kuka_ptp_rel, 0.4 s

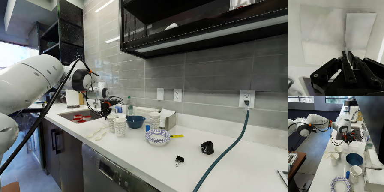R joints 32 53 12 -65 -12 126 -48, 620 521 28, 13 11 -99, -99 -6 -14, 9. Camera 112 -436 347, 73 67 -10, 68 -74 0

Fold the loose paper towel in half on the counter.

PTP_REL {A1 0.15, A2 0.13, A3 -0.14, A4 0.40, A5 0.15, A6 -0.32, A7 -0.02}
GRIP(3.4)
